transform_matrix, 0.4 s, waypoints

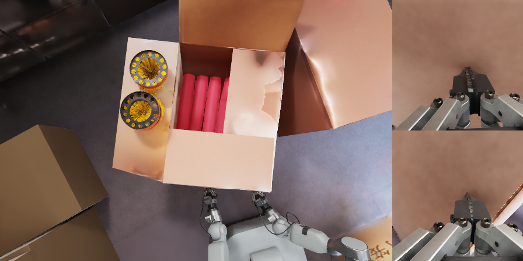R 424 -2 416, 90 28 -34, 39 -86 32, 0. L 511 250 424, 92 -5 -39, 11 -91 40, 0. Camera 723 268 1794, 8 -2 -100, -24 -97 0
right matrix: 0.204 0.390 0.898 0.424 0.419 -0.864 0.280 -0.002 0.885 0.319 -0.340 0.416; gripper: 0.000
left matrix: 0.372 0.114 0.921 0.511 0.409 -0.911 -0.052 0.250 0.833 0.396 -0.386 0.424; gripper: 0.000

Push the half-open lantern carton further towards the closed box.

right matrix: 0.199 0.396 0.896 0.426 0.415 -0.863 0.289 -0.003 0.888 0.315 -0.336 0.417
left matrix: 0.362 0.120 0.925 0.511 0.410 -0.911 -0.042 0.249 0.837 0.395 -0.379 0.425
